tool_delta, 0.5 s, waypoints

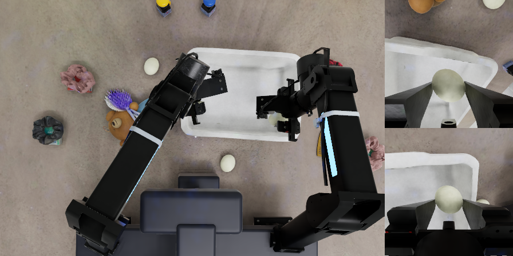R 262 726 48, -14 96 -23, -10 -25 -96, 48. L 16 700 126, 24 94 26, -22 -21 95, 51. Camera 853, 1 100 2, 100 -2 0

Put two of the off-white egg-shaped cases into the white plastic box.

R517475568484504484470 L488535611481513529468
